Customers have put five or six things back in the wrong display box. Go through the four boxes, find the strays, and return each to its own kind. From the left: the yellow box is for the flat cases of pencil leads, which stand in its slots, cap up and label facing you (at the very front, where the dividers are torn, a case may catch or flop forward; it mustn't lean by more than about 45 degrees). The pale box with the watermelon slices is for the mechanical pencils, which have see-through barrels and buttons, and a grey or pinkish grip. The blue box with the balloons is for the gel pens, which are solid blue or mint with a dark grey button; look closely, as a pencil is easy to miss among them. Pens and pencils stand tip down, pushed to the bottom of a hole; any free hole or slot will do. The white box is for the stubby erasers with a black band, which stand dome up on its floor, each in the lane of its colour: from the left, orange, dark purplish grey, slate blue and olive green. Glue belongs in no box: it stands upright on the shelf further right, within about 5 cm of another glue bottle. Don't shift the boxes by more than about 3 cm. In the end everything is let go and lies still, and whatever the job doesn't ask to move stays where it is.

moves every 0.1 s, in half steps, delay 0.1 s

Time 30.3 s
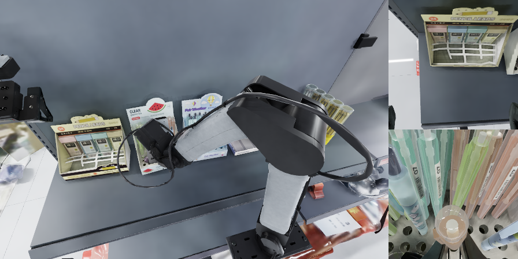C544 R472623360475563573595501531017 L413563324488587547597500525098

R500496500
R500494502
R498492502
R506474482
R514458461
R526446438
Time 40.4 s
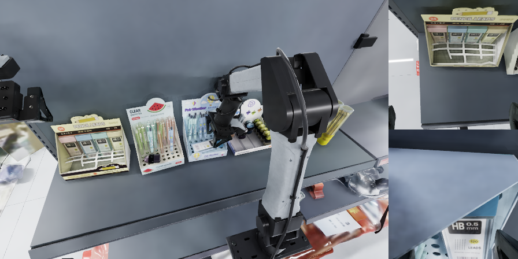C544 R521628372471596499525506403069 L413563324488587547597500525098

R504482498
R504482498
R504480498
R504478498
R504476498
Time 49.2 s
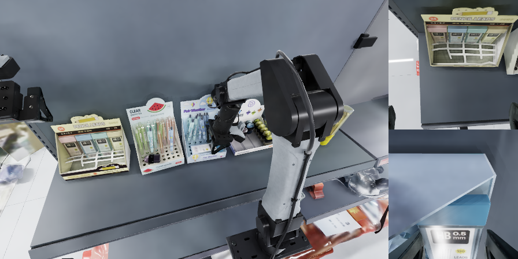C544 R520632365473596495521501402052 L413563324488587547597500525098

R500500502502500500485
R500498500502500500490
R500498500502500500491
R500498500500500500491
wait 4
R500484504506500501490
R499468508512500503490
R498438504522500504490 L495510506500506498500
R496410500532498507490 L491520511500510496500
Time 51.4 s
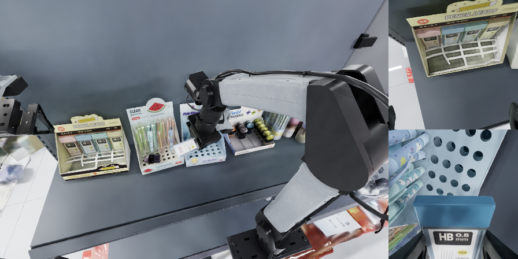C544 R505612354479596521545528415047 L406576329504587548600493504098

R461466490534486483490 L492524519509522493500
R459464490538486479490 L497520516510520495500
R470464499533490485490 L499514512509516495500
R456458494537486485490 L495522512509516493500
R452450498542486484490 L491528513511518491500
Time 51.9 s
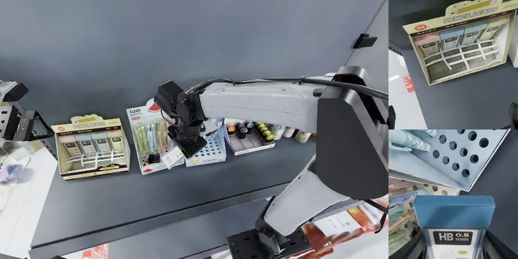C544 R495610347486594531562533429047 L403580331511585551599491494098

R459452504537490487490 L493526511509516493500
R450454499535486485490 L487534513513520491500
R450462499538486479490 L482538516519526492500
R463470505532490483490 L487534513517522491500
R452470498534486483490 L485536513519524492500
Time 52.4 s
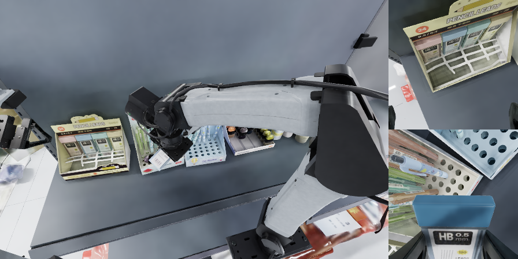C544 R482605341489588547576538448047 L398587332519582554598488485098

R447466503538484479490 L485534513525526492500
R455468510534488483490 L487526509523522492500
R443470505536482481490 L485532507525522492500
R441470511538480479490 L485532509529524493500
R450470516534484483490 L489524507525520494500
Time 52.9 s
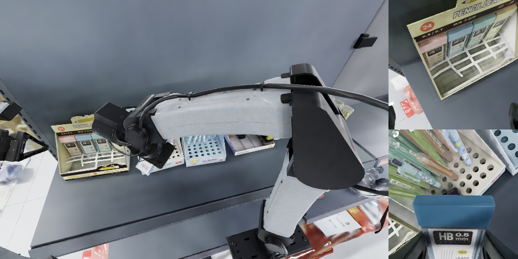C544 R473603339491582557584537461047 L394592332525576560596488475098

R439472511536480481490 L488528505529518495487
R432470514540478480490 L488526503533518495487
R440468515535482485490 L492520501529516495493
R431470512538480483490 L486524501529516495488
R426466513540478481490 L486522501532516497488
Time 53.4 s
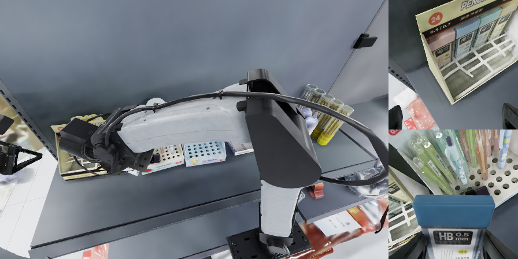C544 R460602338491572568594529481047 L389598332531567568593492465080

R436466514535482487490 L492518499529512495493
R431470512535480485490 L494518497527512494491
R426468513540478481490 L498512502527512494492
R430468514535482487490 L500508500523510494500
R426476521533482487490 L504506500517506493500
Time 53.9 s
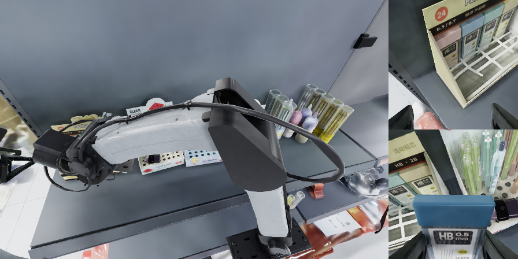C544 R448601338488563577598521498047 L385602331534559573592498460067

R425478535531484489490 L510500501513506493500
R420476543529486491490 L512498503509504491500
R419484553527490494490 L512500501507502491500
R422488559525492494490 L512500501505502488500
R432488562522496498490 L512502501505502488500
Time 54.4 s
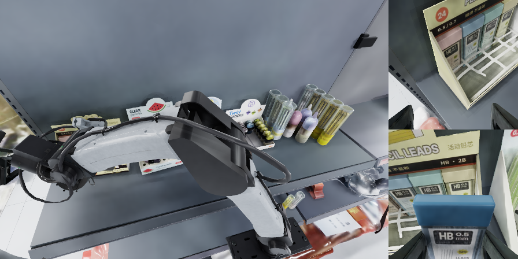C544 R431603341482555582598512514047 L385602331534556575591501458067

R440490565520498498490 L510502499505502490500
R447488557518498500490 L508502499503500492500
R451484552516498501490 L506500499
R460484545514500501490 L506500499
R473484534512502503490
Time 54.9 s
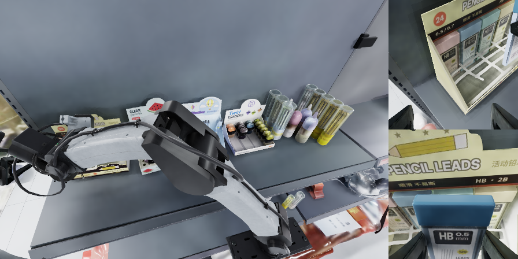C544 R422605349480551583598508518047 L386602331537553576590499457067

R485492529509502507490
R496500524509504509490
R498506524507504511490
R504508522507506511490
R504502520507506513490
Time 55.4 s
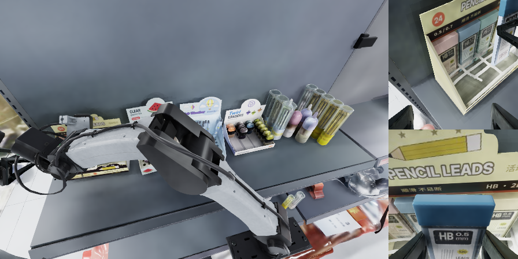C544 R420607351479550584598509519047 L386602331537553576590498457067

R506498519505506514490
R506492519505506516490
R505486516505504514490
R505488516503504512490
R503488516503504510490
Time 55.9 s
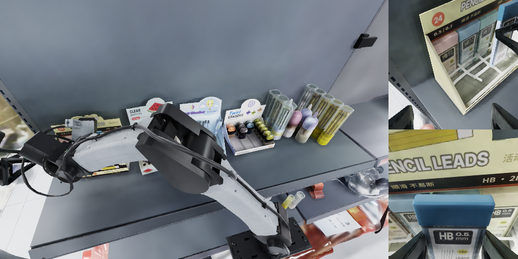C544 R421610352479548585598512518047 L386602331537553576590498457067

R505488516501504508490
R505488514501504508490
R505488514501504508490
R505488512501502506490
R503488508
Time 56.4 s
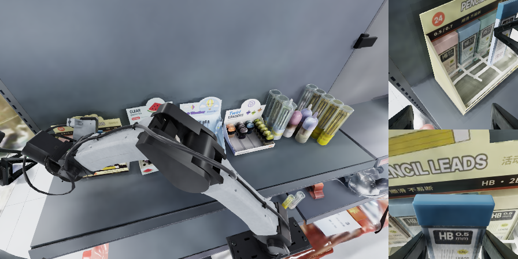C544 R421610353478547585598514517047 L386602331537553576590498458067

R502488502
R500488498
R500488500
R498488500
R498488500
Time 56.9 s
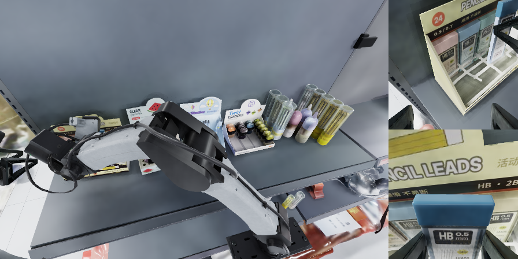C544 R422610354478547586598514517047 L386602331537553576590498458067

R498488500
R498488500
R498490500
R498494500
R498496500
R498496500
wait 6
R502498500502500502490
R508502501
R512504501
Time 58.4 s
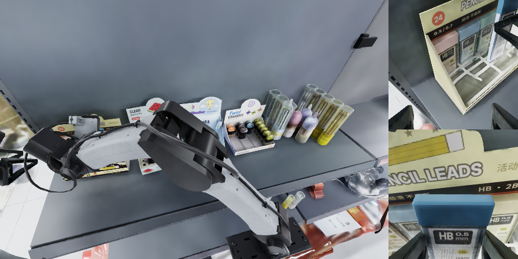C544 R422608354478547586597516517047 L386602331537553576591498458067

R514508501
R514514503
R512518503
R512522505
R511520507
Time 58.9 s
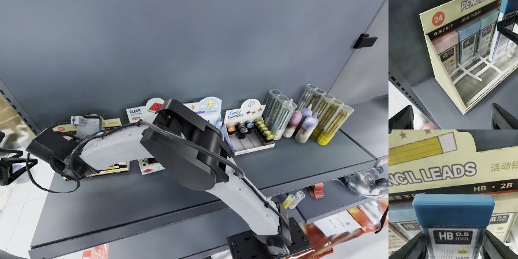C544 R423609354477546586597517517047 L386602331537553576591498458067

R511518511
R509518513
R507514511
R505514507
R506516503
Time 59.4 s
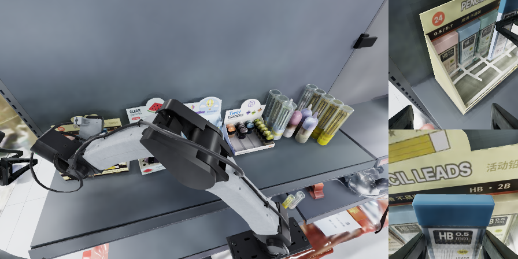C544 R423609355477545586597517517047 L386602331537553576591498458067

R506518503
R506518503
R506518503
R506514503
R504512502
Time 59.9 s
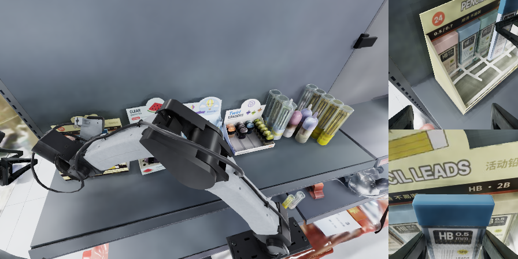C544 R424610355477545586597517517047 L386602331537553576591498458067

R502508500
R502506500
R502504500
R502504500
hold
hold
R502504500
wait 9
R500508498
R501512494
R499518490
R497524488504500498490
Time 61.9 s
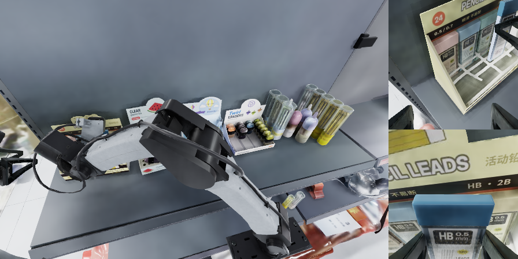C544 R424611355477546586597517517047 L386602331537553576591498458067

R493526483506500499490
R489528483508500499490
R489524485510500497490
R486528483513500493490
R482532480515500491490
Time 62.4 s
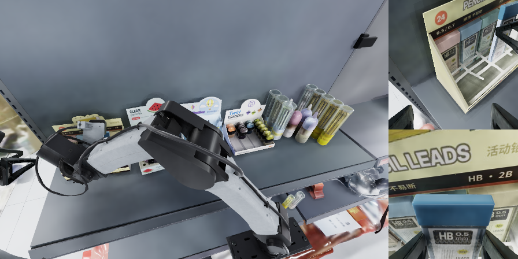C544 R424613355477544587597516517047 L386602331537553576591498458067

R480534480515498491490
R483526484513498493490
R483520486515500493490
R483518486517500493490
R483520484514500495490
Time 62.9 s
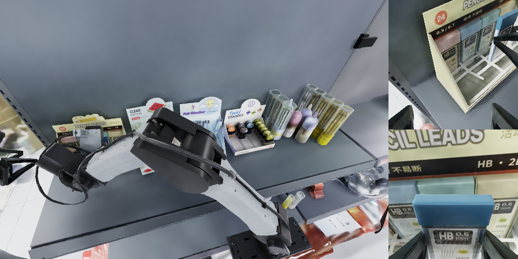C544 R423616353479540589598508519047 L386602331537553576591498458067

R485520487515500493490
R489518489515500493490
R489516491512500495490
R491518491510500499490
R493518491506500501490
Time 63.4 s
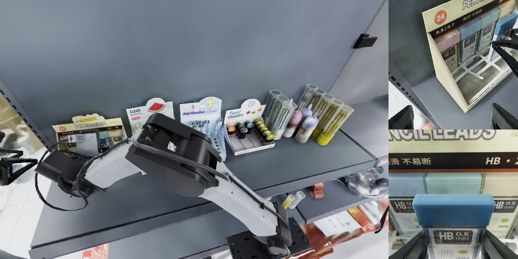C544 R422617352480535591598502520047 L386602331537553576591498458067

R493518491
R493516491
R491516491
R493514491
R493510491
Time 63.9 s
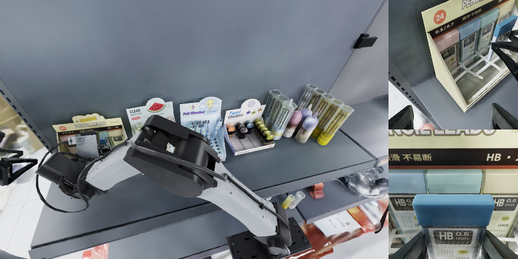C544 R422619352481533592598502520047 L386602331537553576591498458067

R495502493
R494500495
R494500495
R494500495
R494500497
R496500498
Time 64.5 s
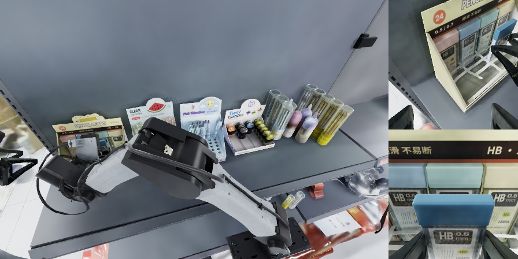C544 R422619352481532593598502520047 L386602331537553576591498458067

R496500498
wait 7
R498500500500500500516
R498498500500500500516
R498498502500500500511
R502498504
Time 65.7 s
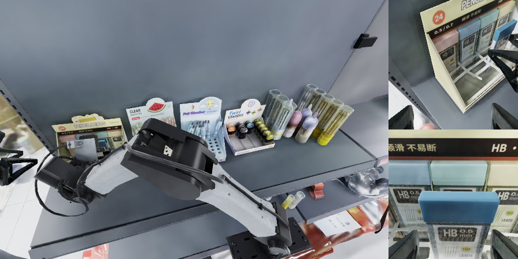C544 R421619350479533592598502522062 L386602331537553576591498458067

R505498509
R507500507
R512492479490502495500
R519484449480502494500
R518482451482500494500
R533472441480500496500
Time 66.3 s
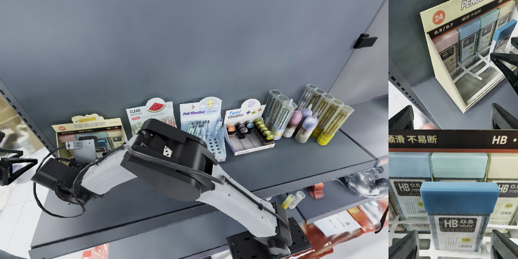C544 R421621348480537591598501521062 L386602331537553576591498458067

R554456441478500498500
R559448447478502500500
R578454461484502501500
R593470474490502499500
R600488485494502495500
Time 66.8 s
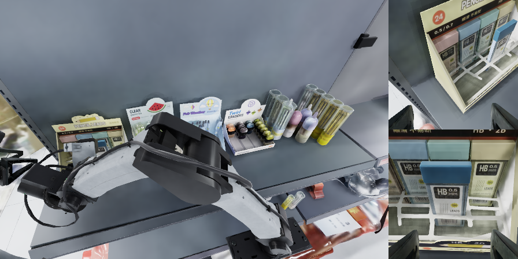C544 R429616338480547586598502521062 L386602331537553576591498458067

R595486491
R589476494499502506500
R581470497499502510500
R577468513497508512491
R576470527493512513491
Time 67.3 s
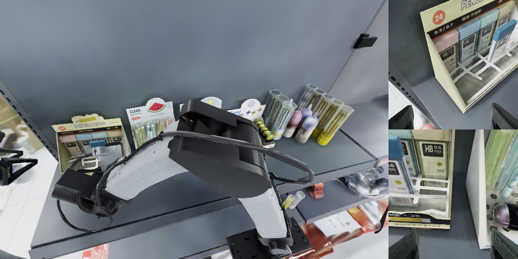C544 R448617335483550585598498521058 L386602331537553576591498458067

R571478533491514511495
R564486548487518509481
R548490550485520509481
R540494550483520507490
R532490541486518505500
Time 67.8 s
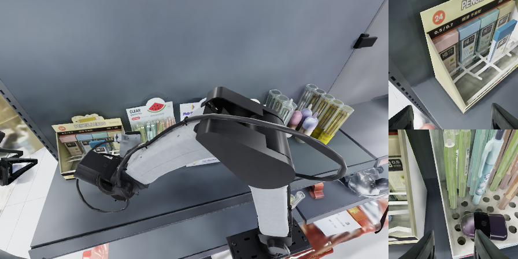C544 R458616345490556582599504510035 L386602331537553576591498458067

R525490532488514505487
R524496524490512503487
R524500520490510501493
R522500518492510499500
R520500518492508499500
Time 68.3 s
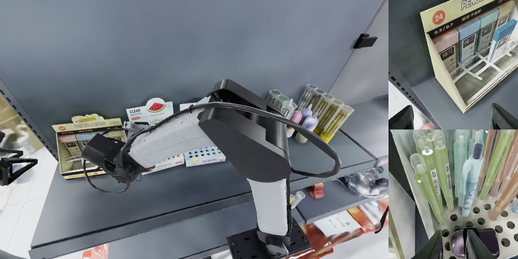C544 R460615350493560580600508503022 L386602331537553576591498458067

R520502518492508497500
R522504518492508497500
R519504514492508497500
R517504508494506497500
R516502503496504496500
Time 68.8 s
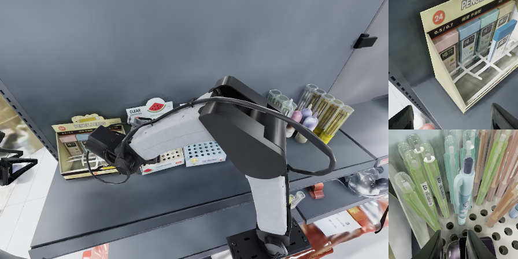C544 R461615353495562578600509499022 L386602331537553576591498458067

R516502501
R514502501
R514502501
R512500503
R510500503
